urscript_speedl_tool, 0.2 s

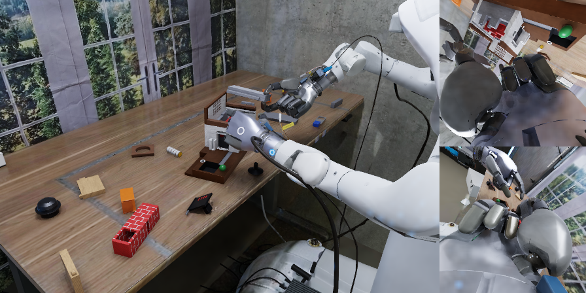R 133 353 955, -79 -23 -57, 15 -97 19, 18, tips -66 -146 227, -64 -174 227, -38 -144 129, -10 -143 128, 2 -156 117. L 76 395 896, 11 37 92, -99 0 12, 67, tips -74 125 224, -73 205 224, -30 148 125, -9 148 127, 6 160 114. Camera 550, 0 48 88, 100 0 0

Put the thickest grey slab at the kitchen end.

speedl(in_tool([-0.027, -0.080, 0.039, 0.38, 0.05, -0.08]), a=5) # right
rq_move(254) # right
set_thumb([0.000, 0.000, 0.000]) # right
set_index([0.000, 0.000, 0.000]) # right
set_middle([0.000, 0.000, 0.000]) # right
set_ring([0.000, 0.000, 0.000]) # right
set_little([0.000, 0.000, 0.000]) # right
speedl(in_tool([0.000, 0.000, 0.000, 0.00, 0.00, 0.00]), a=5) # left
rq_move(66) # left
set_thumb([0.000, 0.000, 0.000]) # left
set_index([0.000, 0.000, 0.000]) # left
set_middle([0.000, 0.000, 0.000]) # left
set_ring([0.000, 0.000, 0.000]) # left
set_little([0.000, 0.000, 0.000]) # left
